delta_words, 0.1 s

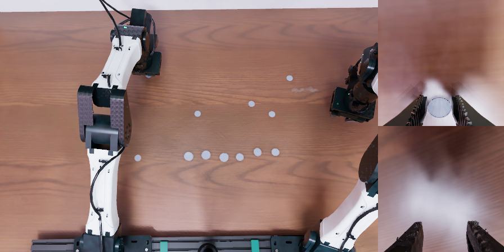R 396 851 327, 0 100 -2, 95 0 -32, 38. L -163 892 502, 2 99 17, 99 0 -12, 17. Camera 906, -4 94 33, 100 4 0

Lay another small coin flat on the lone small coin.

R right 0 open 1 L left 1 up 58 near 12 tipaway 4 tipright 1 close 13
